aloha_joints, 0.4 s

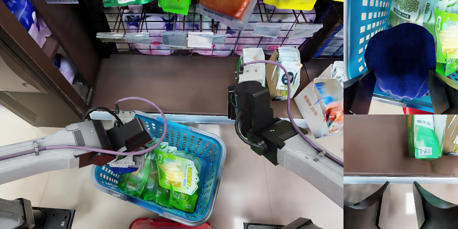R joints 29 83 51 -4 28 8, 376 -246 153, 86 -6 -51, 2 -99 16, 36. L joints -59 99 73 -55 -19 -58, 193 105 91, 35 4 -94, 2 -100 -4, 77. Camera 37 -68 710, 46 6 -89, 7 -100 -3
[-1.021, 1.723, 1.271, -0.958, -0.327, -1.006, 0.89, 0.507, 1.442, 0.884, -0.065, 0.494, 0.143, 0.42]

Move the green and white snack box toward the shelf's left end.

[-1.032, 1.811, 1.110, -0.700, -0.302, -1.010, 0.41, 0.330, 1.541, 0.800, 0.433, 0.270, 0.023, 0.42]
